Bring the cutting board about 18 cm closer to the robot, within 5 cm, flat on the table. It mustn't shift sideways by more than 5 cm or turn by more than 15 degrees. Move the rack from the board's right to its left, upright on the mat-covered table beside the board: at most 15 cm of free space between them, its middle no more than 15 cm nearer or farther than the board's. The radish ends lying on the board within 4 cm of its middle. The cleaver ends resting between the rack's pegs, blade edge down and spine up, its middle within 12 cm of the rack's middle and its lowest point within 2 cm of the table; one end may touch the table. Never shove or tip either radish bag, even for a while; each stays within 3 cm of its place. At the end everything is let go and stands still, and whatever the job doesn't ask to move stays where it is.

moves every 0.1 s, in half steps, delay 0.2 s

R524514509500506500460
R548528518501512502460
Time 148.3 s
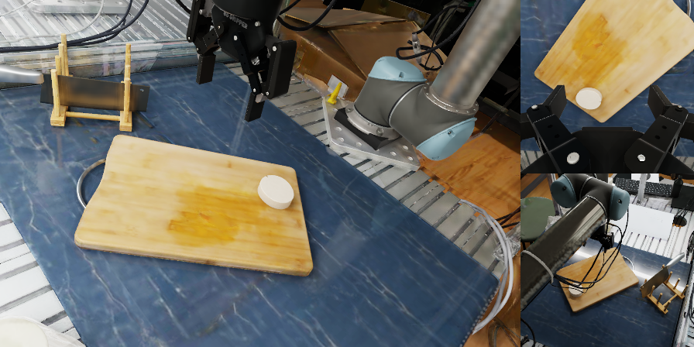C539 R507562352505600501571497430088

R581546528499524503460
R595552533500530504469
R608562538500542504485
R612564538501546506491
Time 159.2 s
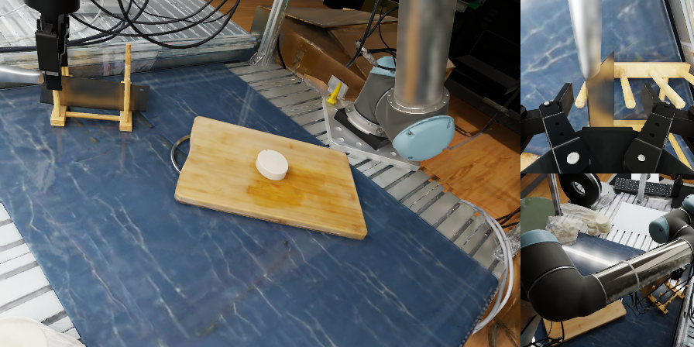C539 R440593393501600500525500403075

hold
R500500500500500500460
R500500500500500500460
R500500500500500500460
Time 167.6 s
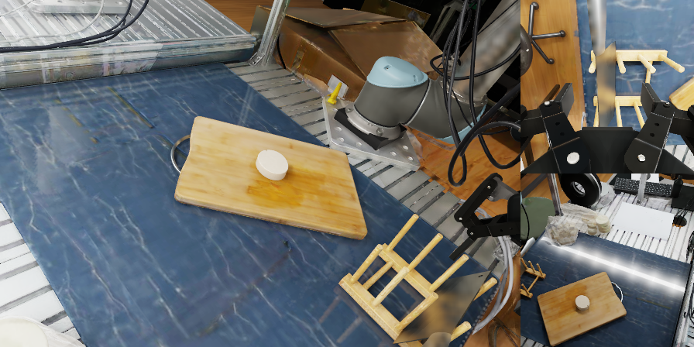C539 R586571307500600501567500426074

done
